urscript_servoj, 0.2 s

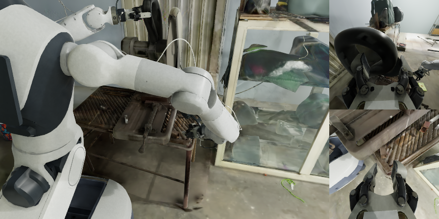R joints -100 -7 45 -61 -63 -39 -53, 288 -487 75, 53 66 -54, 78 -62 0, 39. L joints 24 -94 -37 -71 34 -10 -19, 523 -254 566, 36 -93 5, -93 -36 1, 85. Camera -541 -567 749, 81 18 -55, 22 -98 -1
servoj([-1.7537, -0.1145, 0.7891, -1.0722, -1.0995, -0.6815, -0.9304]) # right
rq_move(176) # right
servoj([0.4180, -1.6323, -0.6494, -1.2325, 0.5918, -0.1771, -0.3335]) # left
rq_move(83) # left

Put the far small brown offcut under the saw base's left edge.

rq_move(174) # right
servoj([0.4659, -1.5489, -0.6606, -1.3593, 0.5717, -0.1687, -0.3645]) # left
rq_move(85) # left
